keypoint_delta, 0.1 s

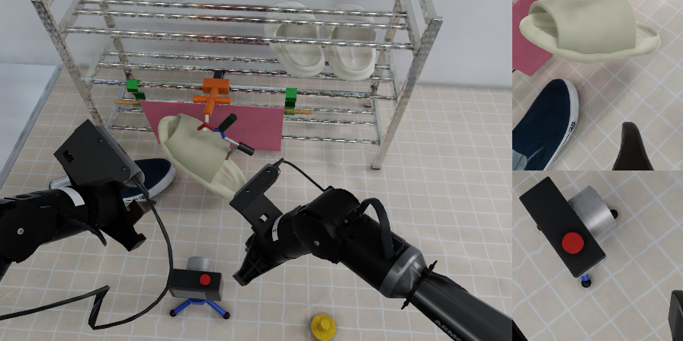R -4 580 258, -37 90 24, 64 6 77, 0. L -174 489 305, 32 73 61, 65 29 -70, 40. Camera 764, 0 81 58, 100 0 0

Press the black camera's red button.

R431519490518511489517509490 L485485473540452523522478510
